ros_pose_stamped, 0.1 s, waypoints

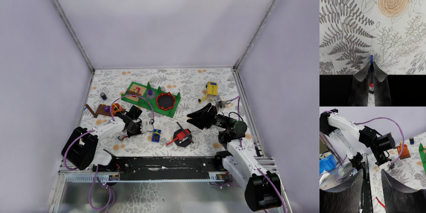R 157 -117 307, 21 94 26, 92 -11 -36, 34. L 182 183 28, 7 -27 -96, -99 -14 -3, 4. Camera -170 14 965, 51 2 -86, 0 -100 -2
right_pose: {position: {x: 0.1573, y: -0.1169, z: 0.3073}, orientation: {x: -0.540, y: -0.283, z: -0.512, w: 0.605}}
right_gripper: {position: 0.0341}
left_pose: {position: {x: 0.1822, y: 0.1831, z: 0.0285}, orientation: {x: 0.745, y: -0.652, z: 0.118, w: 0.080}}
left_gripper: {position: 0.0038}

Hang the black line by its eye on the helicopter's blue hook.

right_pose: {position: {x: 0.1571, y: -0.1171, z: 0.3071}, orientation: {x: -0.540, y: -0.282, z: -0.511, w: 0.606}}
right_gripper: {position: 0.0350}
left_pose: {position: {x: 0.1868, y: 0.1466, z: 0.1070}, orientation: {x: 0.732, y: -0.632, z: 0.180, w: 0.179}}
left_gripper: {position: 0.0000}
